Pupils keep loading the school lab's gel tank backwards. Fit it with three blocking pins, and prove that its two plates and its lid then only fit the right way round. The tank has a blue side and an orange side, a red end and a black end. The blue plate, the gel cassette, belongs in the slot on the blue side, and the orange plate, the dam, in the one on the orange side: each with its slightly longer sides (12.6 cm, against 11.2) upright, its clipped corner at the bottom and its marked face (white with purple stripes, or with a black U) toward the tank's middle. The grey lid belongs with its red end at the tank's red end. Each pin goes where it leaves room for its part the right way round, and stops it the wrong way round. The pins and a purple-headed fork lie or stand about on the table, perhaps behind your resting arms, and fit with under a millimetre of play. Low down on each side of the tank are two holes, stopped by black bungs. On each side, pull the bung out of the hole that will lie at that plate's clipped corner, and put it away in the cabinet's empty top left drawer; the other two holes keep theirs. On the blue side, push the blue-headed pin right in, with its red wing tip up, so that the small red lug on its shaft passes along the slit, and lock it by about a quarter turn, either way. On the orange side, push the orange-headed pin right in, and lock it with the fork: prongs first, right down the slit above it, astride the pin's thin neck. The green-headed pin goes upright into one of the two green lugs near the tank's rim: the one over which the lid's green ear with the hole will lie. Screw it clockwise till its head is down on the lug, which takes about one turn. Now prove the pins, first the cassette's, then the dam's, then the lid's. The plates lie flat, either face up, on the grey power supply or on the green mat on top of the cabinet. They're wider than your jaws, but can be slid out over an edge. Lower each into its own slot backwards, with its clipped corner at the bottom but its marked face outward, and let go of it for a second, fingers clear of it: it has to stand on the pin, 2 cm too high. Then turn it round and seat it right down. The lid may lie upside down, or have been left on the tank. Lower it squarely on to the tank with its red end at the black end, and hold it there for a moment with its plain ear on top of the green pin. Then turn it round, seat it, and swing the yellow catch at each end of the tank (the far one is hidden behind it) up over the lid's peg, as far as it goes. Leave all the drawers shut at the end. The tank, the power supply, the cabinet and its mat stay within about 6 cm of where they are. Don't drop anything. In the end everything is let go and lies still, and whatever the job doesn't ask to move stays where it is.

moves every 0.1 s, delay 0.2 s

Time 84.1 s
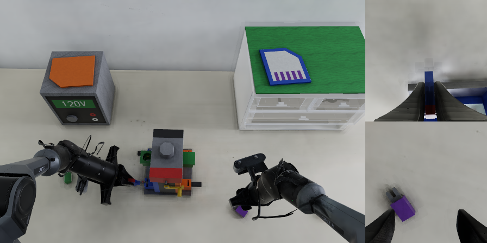C560 R549703306498599511596498529060 L466711319557582497502502600009

L500500499499500500493
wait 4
L503500499
L506500498
L508500499
L510500499
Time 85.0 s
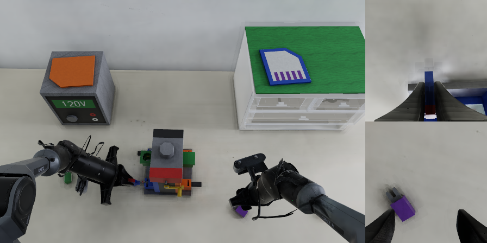C560 R549703306498599511596498529060 L466711319557582497501502600009

L511500500
L511500500
L511499499
L512498499
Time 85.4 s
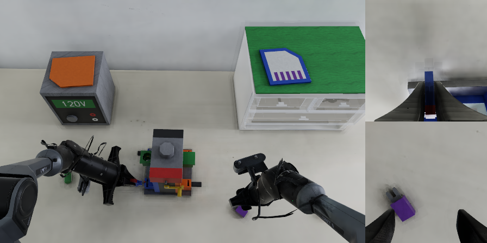C560 R549703306498599511596498529060 L468711319556582497501503600009

L510498500
L507498500
L506499500
L506499500
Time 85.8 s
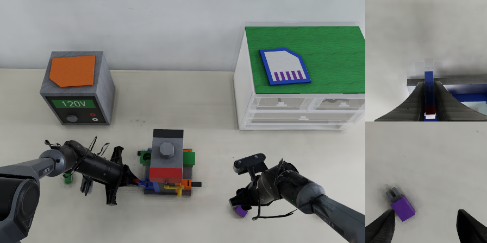C560 R549703306498599511596498529060 L469711318556583497501503600009

L506499500
L500500500500500500493
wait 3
L501500500500500500529
L501500500500500500529
L500500500500500500520
hold
L498500501
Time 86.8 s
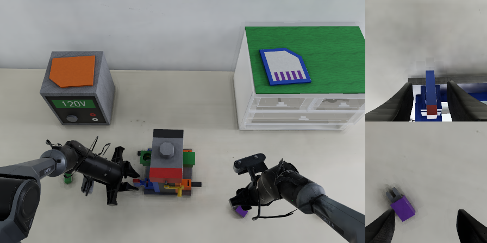C560 R549703306498599511596498529060 L470711318556583497501503600036

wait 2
L498494500
L498488498
L498484496500501500500
L497483495
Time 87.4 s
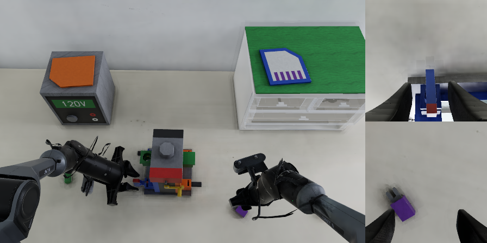C560 R549703306498599511596498529060 L470709318557582497501503600036

L497488496
L498494498
L498498500
hold
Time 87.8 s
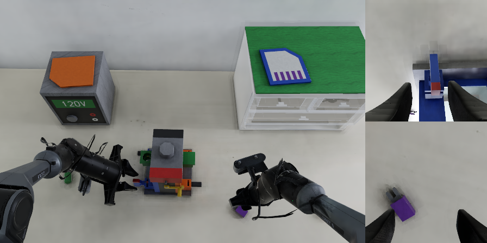C560 R549703306498599511596498529060 L470705317557582497501503600036

hold
hold
L499499498
L500500494501501500500
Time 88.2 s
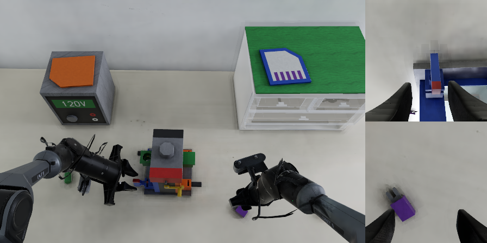C560 R549703306498599511596498529060 L469705317557582497502503600036

L501500492
L501502489
L500503489
L500504489
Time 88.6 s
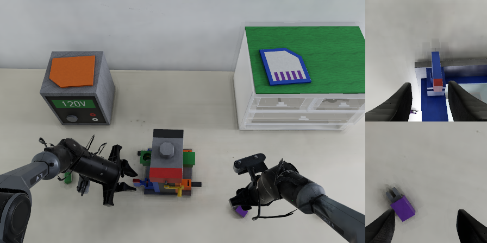C560 R549703306498599511596498529060 L469704315556582497502502600036

L500505490
L500505493
L500506494
L500508494
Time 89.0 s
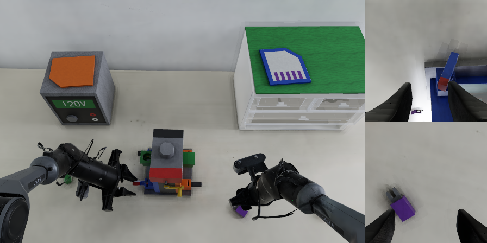C560 R549703306498599511596498529060 L469705312557582496503503600036

L500509494
L500508495
L500509496
L500511497
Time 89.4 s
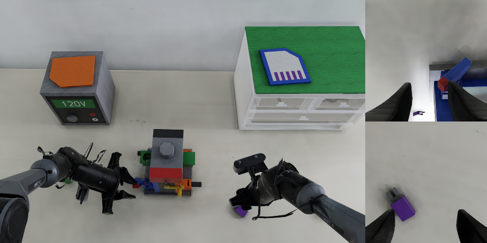C560 R549703306498599511596498529060 L469706311557582497502502600036

L500513498
L500512497
L500509497
L500507497
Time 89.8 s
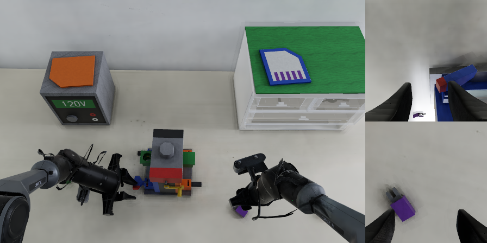C560 R549703306498599511596498529060 L469708311557582498502501600036

L500506497
L500506497
L499503497
L500499497
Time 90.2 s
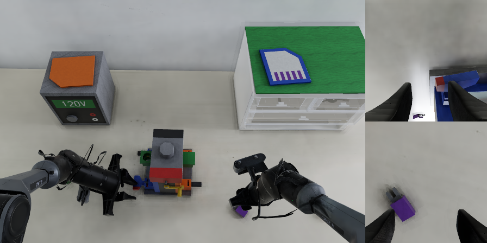C560 R549703306498599511596498529060 L469708311557582498502501600036

L500495498
L500492498
L500493498
L501495498
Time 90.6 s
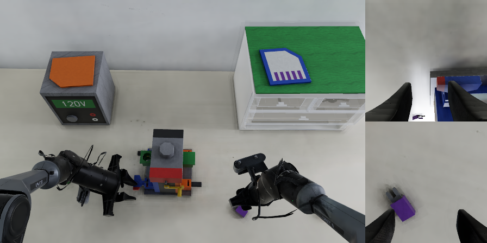C560 R549703306498599511596498529060 L469708311556583498501502600036

L501496498
L501496499
L501497499
L501497499
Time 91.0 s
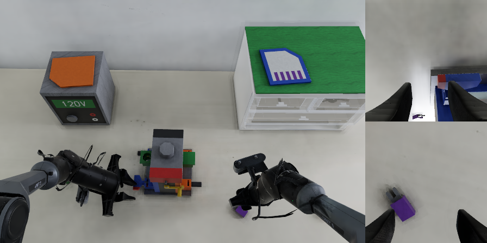C560 R549703306498599511596498529060 L469707311556583498501502600036

L501497499
L501498500
hold
hold
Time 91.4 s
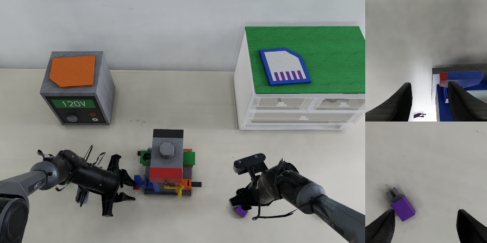C560 R549703306498599511596498529060 L469707310556582497502502600036

hold
R507499501499507501500 L497495501
R514499501497515503500 L493492501
R520498500495521504500 L494493501
R522498498494523505500 L495496501
R522498497493524505495 L497499501
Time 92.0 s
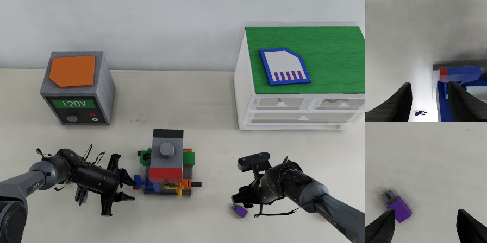C560 R553703307497599511598501517060 L468705310557582497503502600036

R521498497493524505495 L498500501
R521498496493524505495 L498500501
R522498496493523505500 L498500501
R522498496493523505500
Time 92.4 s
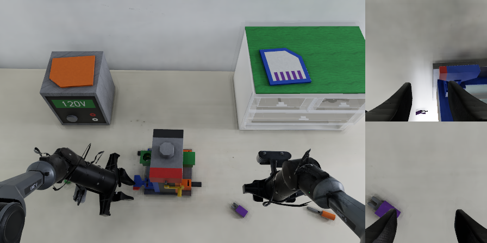C560 R559702307494600506600506493056 L468705310557582496503502600036

R521499496493523505500
R521499496494523506495
R521499496494523506495
R521499495493523506495
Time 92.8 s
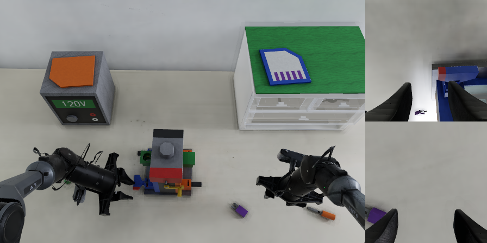C560 R567702305490599502594510467053 L468705310557582497503502600036

R520499494493523506500
R520500494492523506500
R520500495492523507500
R521500495493523507500
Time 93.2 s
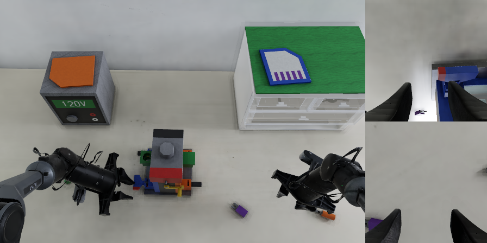C560 R574702304484599500581513443048 L468705310557582497503502600036

R521500495493523507500
R520500495493523507494
R520500495493523507494
R520499494494523507495
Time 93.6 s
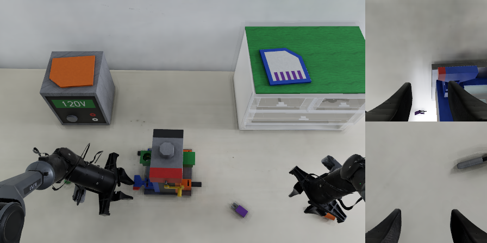C560 R582702302477597499562514423047 L468705310557582497503502600036

R521499494494523508500
R520499494494523508500
R520500494494523508500
R520500493494523508500
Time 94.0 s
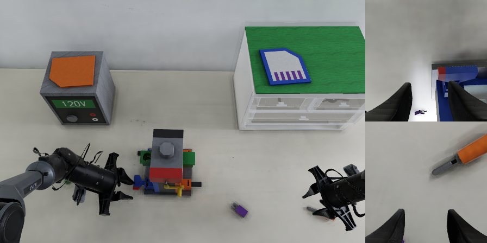C560 R590702299470595502535513407041 L468705310557582497503502600036

R520500493494523509500
R520499493495523509500
R520499493495523509500
R520500493495523509500
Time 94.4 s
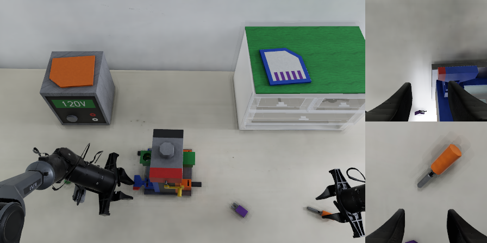C560 R597702297464593506509510401041 L468705310557582497503502600036

R519501493495522509500
R512500495496515507500
R510501495497513506500
R509501496497513506500
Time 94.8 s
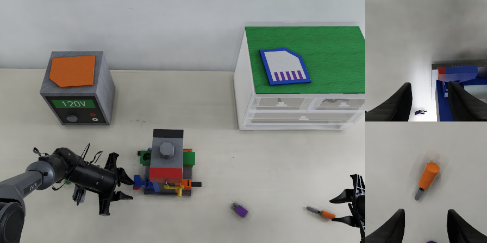C560 R603702295460591511486506401041 L468705310557582497503502600036

R510502496497514507500
R507501497498510506500
R504503498498508505500
R502505499498508505500
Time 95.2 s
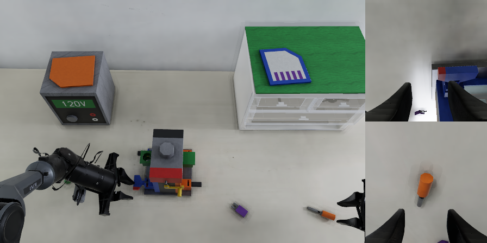C560 R607702293458589515470502405041 L468705310557582497503502600036

R502506499498508505500
R504507499498509505500
R504507499499508504500
R503506499499506503500
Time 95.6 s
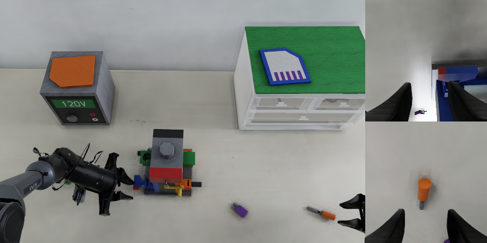C560 R608704293456588517463500407041 L468705310557582497503502600036

R501504500499503502500
R500502500
R499502500
hold
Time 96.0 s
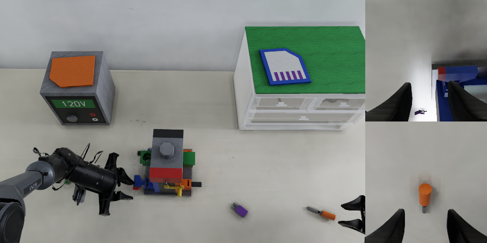C560 R609705292456588519459499409041 L468705310557582497503502600036

hold
hold
hold
hold
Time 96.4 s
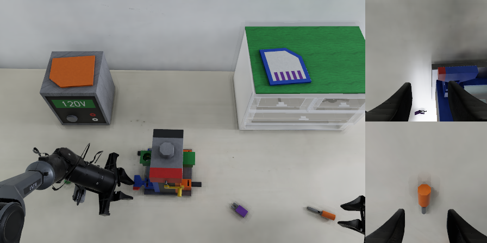C560 R608705292455587518459498409041 L468705310557582497503502600036

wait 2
R496506502
R492513504
R493512503
R492514503
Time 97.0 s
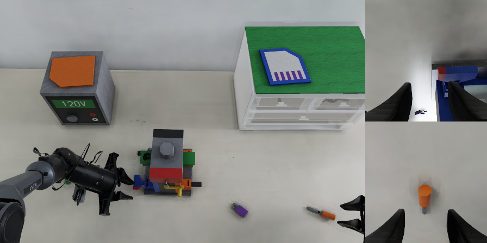C560 R608706293455587519457497410041 L468705310557582497503502600036

R492514503
R491515503
R493510501
R494509501
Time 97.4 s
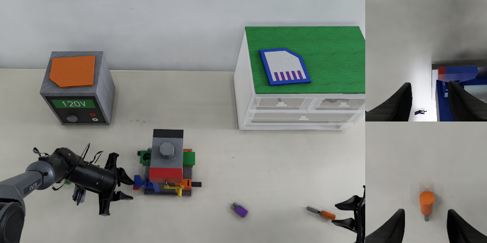C560 R606711294454587519456497410041 L468705310557582497503502600036

R494508501
R493510501
R493510500
R493510500
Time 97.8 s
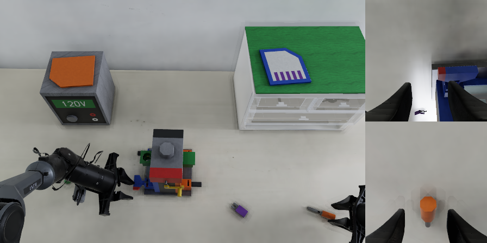C560 R605713295455587519456497410041 L468705310557582497503502600036

R494508500
R495505499
R496503499
R497502499
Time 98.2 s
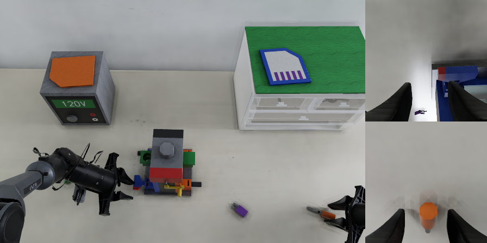C560 R604715295455587520456497410041 L468705310557582497503502600036

R497502498
R497502498
R497502499
R498501499
hold
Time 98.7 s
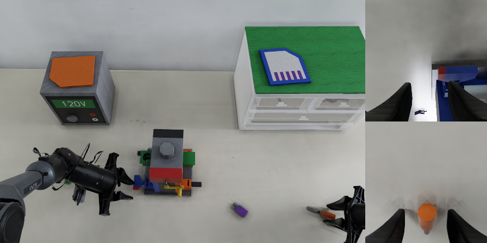C560 R604715295455587519457497410041 L468705310557582497503502600036

R500500500500500500460
R500500500500500500460
R500500500500500500475
R500500500500500500486
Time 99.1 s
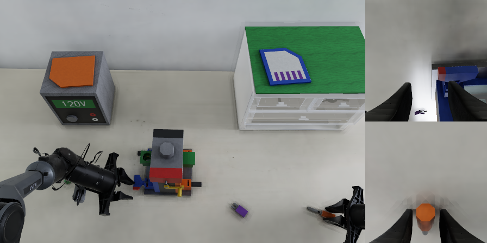C560 R603716295455587519458497409021 L468705310557582497503502600036

R500500500500500500486
R500500500500500500486
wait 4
R500488500
R500476500
R489469508500498501490
R478468517500495502490
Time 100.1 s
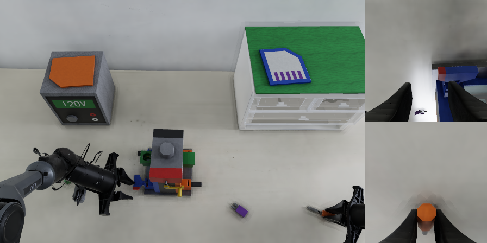C560 R603714295455587519457498410015 L468705310557582497503502600036

R469477523499494502490
R465485526499494503490
R465491527500494503490
R475493520500497502490
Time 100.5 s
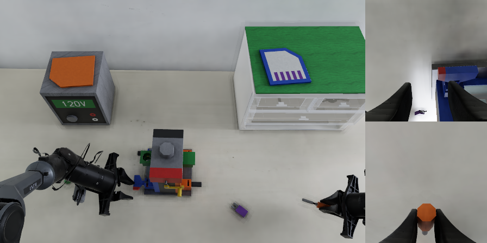C560 R596707300453587515463497407015 L468705310557582497503502600036

R475494520500497502490
R472496523500496502490
R468497527500495502490
R476498521
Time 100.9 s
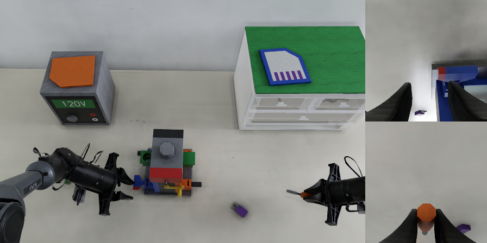C560 R585706308450586511471495404015 L468705310557582497503502600036

R476499520501498501490
R472500522501498501490
R467500526501497501490
R475499521
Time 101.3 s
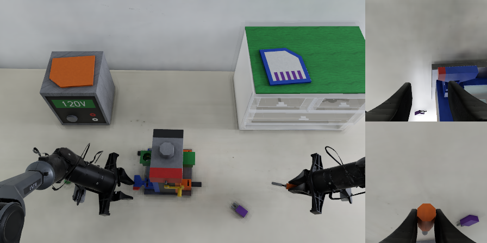C560 R577706313448585508476495403015 L468705310557582497503502600036

R475499520501498501490
R472499521501497501490
R466500525501496501490
R474499520
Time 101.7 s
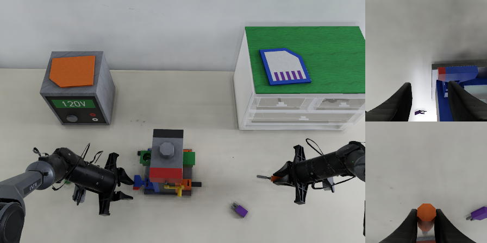C560 R566707320446584506482495402015 L468705310557582497503502600036

R473499519501498501490
R470499520501498501490
R465500523501497501490
R472499518
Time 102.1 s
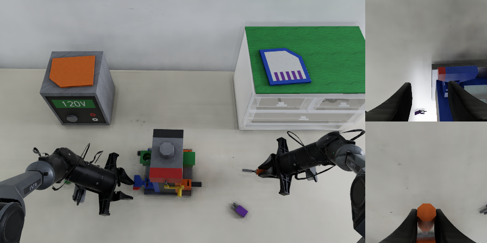C560 R556708326445584503487495401016 L468705310557582497503502600036

R472499517501499502490
R468499518501498502490
R463499521502498502490
R471498517
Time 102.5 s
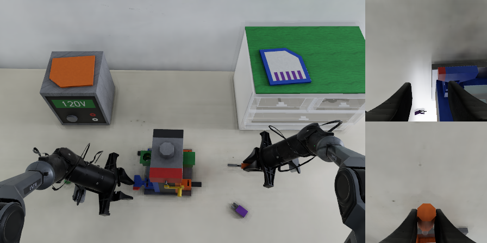C560 R546709331444583501492496400016 L468705310557582497503502600036

R474498514502499501490
R476498513
R477497513501500501490
R479497511
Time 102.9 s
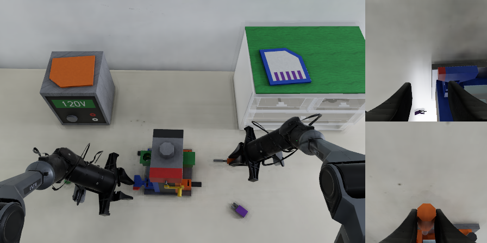C560 R536710335444583500495497400016 L468705310557582497503502600036

R482497510501500501490
R487497508
R490496507
R491496507
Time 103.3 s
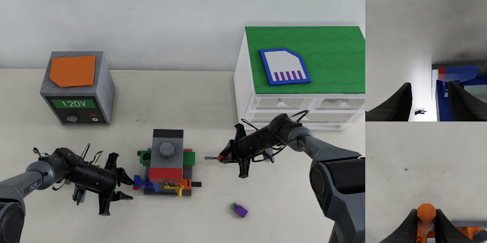C560 R531710337443582499497497400016 L468705310557582497503502600036

R490496507
R490496506
R490496506
R492496506
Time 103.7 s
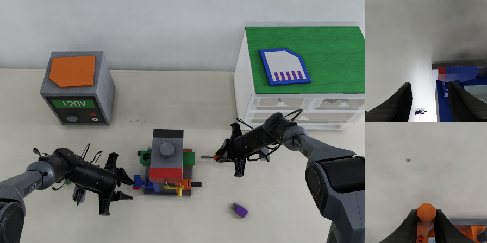C560 R527710337443582499497497400016 L468705310557582497503502600036

R494496506
R497496506
R498495505
R499495505
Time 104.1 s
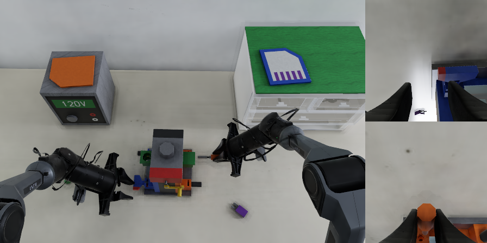C560 R526711338443582499497497400016 L468705310557582497503502600036

R499495505
R499496504
R499497503
R499498502
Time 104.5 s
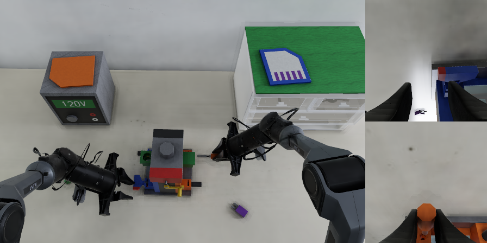C560 R525710338443582500496497400016 L468705310557582497503502600036

hold
hold
hold
hold
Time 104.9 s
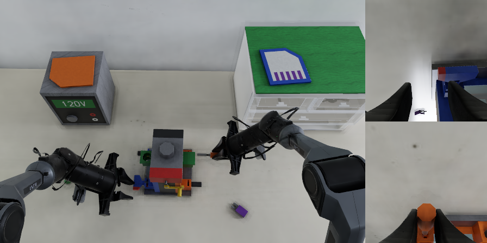C560 R525710339443582500496498400016 L468705310557582497503502600036

R498500500
R495500500
R493501500
R493501500
R495501500
R498502500
R500502500
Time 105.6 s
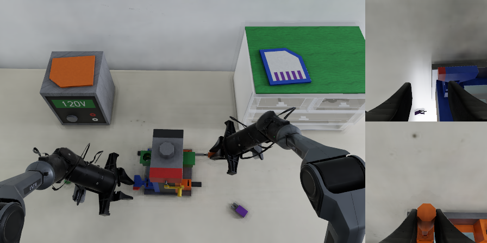C560 R523709339443582501496498400016 L468705310557582497503502600036

R500502500
R500502500
R500503500
R498502500
R496502500
R494501500
R493500500
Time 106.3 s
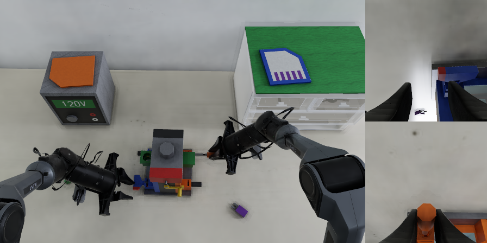C560 R522710339443582501496498400016 L468705310557582497503502600036

R492500500
R492500500
R491500500
R491500500
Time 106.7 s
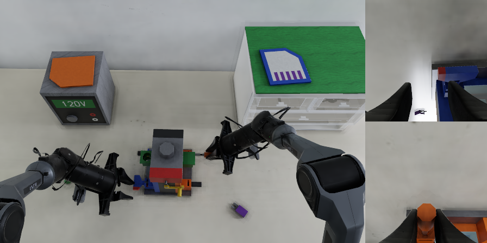C560 R520710339443582500496498400016 L468705310557582497503502600036

R493500500
R493500500
R492500501
R493500500
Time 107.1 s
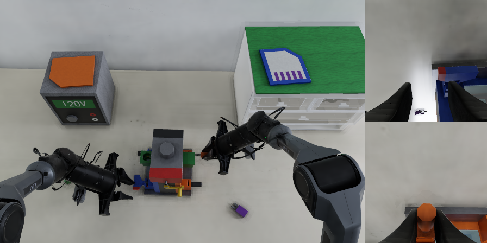C560 R517710339443582501496498400016 L468705310557582497503502600036

R493500500
R493500501
R493500501
R493500500
